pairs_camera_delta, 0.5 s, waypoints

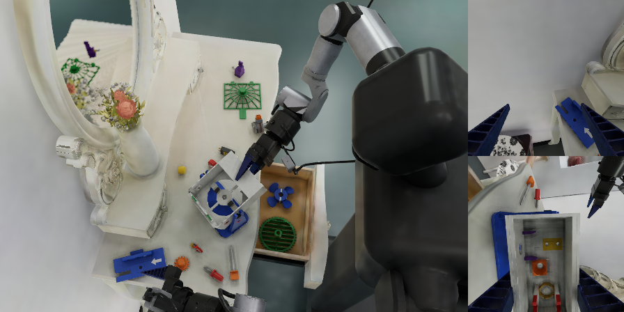R 22 71 1116, -55 83 -8, -26 -26 -93, 65. L -230 324 886, -91 -11 40, 30 -84 46, 103. Camera 1124, 0 -49 -87

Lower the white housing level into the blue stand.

R: position x=-3 y=-3 z=-12 rotation rx=+6.7 ry=+7.2 rz=-3.8 grip=-41
